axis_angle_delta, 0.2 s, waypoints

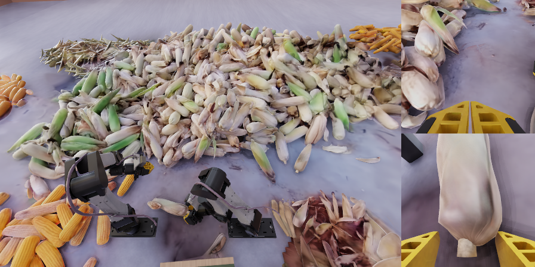R 78 30 26, 0 82 -58, 89 -27 -38, 53. L 268 223 173, 27 -87 -41, -95 -31 3, 0. Camera -126 -64 943, 63 3 -77, 1 -100 -3

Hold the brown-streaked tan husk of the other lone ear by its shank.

right gripper: 4.0
left rotation: -0.96 0.12 0.27 0.1
